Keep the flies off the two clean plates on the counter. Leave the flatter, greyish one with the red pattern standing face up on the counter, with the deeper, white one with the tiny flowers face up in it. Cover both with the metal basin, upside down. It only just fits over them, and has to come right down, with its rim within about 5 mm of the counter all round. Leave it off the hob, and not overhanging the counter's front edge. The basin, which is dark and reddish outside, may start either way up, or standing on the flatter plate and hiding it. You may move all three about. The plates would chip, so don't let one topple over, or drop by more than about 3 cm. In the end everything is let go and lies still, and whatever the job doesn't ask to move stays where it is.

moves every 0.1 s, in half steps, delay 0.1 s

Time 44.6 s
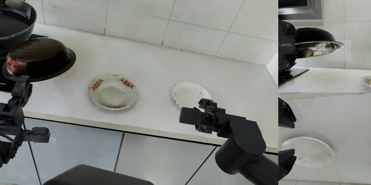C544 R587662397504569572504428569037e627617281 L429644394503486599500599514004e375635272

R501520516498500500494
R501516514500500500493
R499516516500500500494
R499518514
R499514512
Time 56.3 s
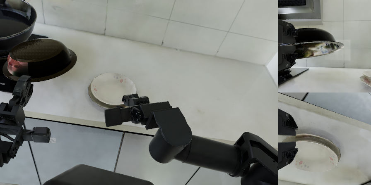C544 R518661393476570567477429567016e602621312 L431644394504488599499599512004e376636273

R535474489504508502500 L538496501496506502496
R556478492506514504500 L554496502494510506496
R565478491506516504500 L570492501494512506496
R563478489506514504505 L570490501494512506496
R563478489506514504505 L574490502494512506496
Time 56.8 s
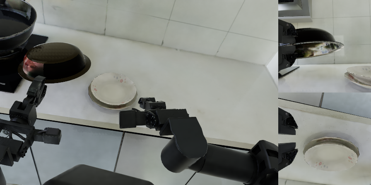C544 R532658389483569570486428568018e609620306 L445643394512494599495600507004e378640278

R565480491506516504500 L576490502495512508496
R536482495504510502500 L548492500496508504496
R536480495506510502500 L546492502496508504496
R554478494506512504500 L560494503494512506496
R570480493506516504500 L578492502495514508496
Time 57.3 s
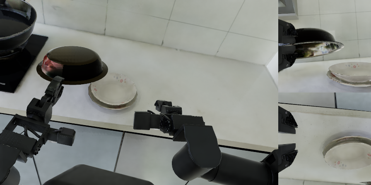C544 R547657387491568573496427568022e615620300 L460641395521500598490599502004e383643285

R540482497506510502500 L546494500496508506496
R536482495506508502506 L548492500498508504496
R554482494506512502506 L560494503495510508496
R568480493506516504500 L578492502495514508496
R538484495504510502500 L546490500498508504496
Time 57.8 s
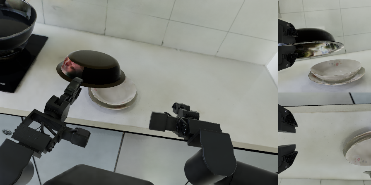C544 R562655384499567574505426567027e621619292 L476640395530506595484599499004e388645293

R534482497506508502500 L540492501498508504496
R536482497506508502500 L542498503496508506496
R538484497506510502500 L546494500498508506496
R528484498504506502500 L534494501498506504496
R522486498504504500500 L528496500498506504496
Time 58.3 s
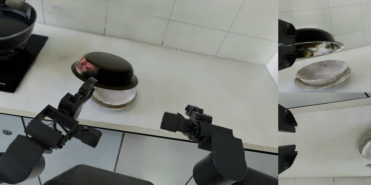C544 R571655382504566575512425566027e624620287 L485638396535509593479598498004e392645298

R516484503506504500500e503508492 L520500500
R512486501e502510494 L518500501498504502496
R510490501504504502500 L516500501
R510486503 L514500501
R506486502 L512500501500502502496
